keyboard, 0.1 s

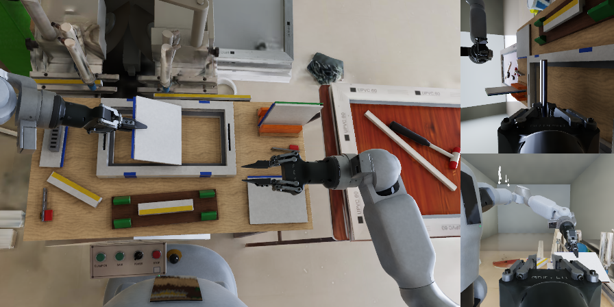R 148 699 159, -100 0 -5, -5 0 100, 26. L -80 771 274, 88 47 3, -47 88 -2, 10. Camera 1068, 15 95 27, 99 -16 0

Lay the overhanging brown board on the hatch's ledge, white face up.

R> x1 L> f3 w2 i1 x10
